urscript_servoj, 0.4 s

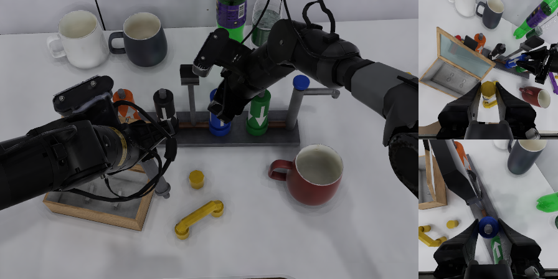R joints 29 123 -92 28 43 -59, 418 -12 108, 19 47 -86, 93 -37 0, 36. L joints -47 83 -51 31 38 -88, 286 111 171, 51 -11 -85, 28 -92 29, 27. Camera -23 -13 719, 50 3 -86, 2 -100 -2
servoj([0.5023, 2.1496, -1.6045, 0.4969, 0.7515, -1.0331]) # right
rq_move(163) # right
servoj([-0.8201, 1.4549, -0.8985, 0.5479, 0.6692, -1.5298]) # left
rq_move(186) # left

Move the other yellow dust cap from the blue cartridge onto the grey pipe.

servoj([0.5019, 2.1517, -1.6024, 0.5010, 0.7477, -1.0387]) # right
rq_move(191) # right
rq_move(221) # left
